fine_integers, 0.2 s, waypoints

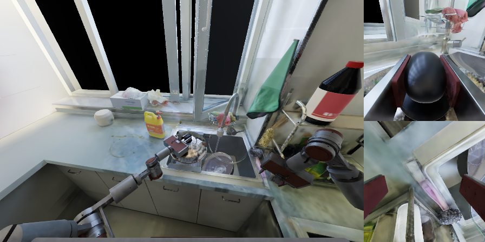R 385 -435 313, 25 -2 -97, 65 75 16, 84. L 668 -25 340, 69 -72 -3, -72 -70 0, 30. Base. Camera 55 0 912, 82 2 -58, 1 -100 -3
38526,-43542,31276,10339,27048,1114,8400,66762,-2462,34008,17834,-7514,17196,3000,0,0,0

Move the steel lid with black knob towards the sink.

38503,-43569,31275,10343,27027,1119,8400,66753,-2367,33879,17912,-7465,17140,0,1,2,0
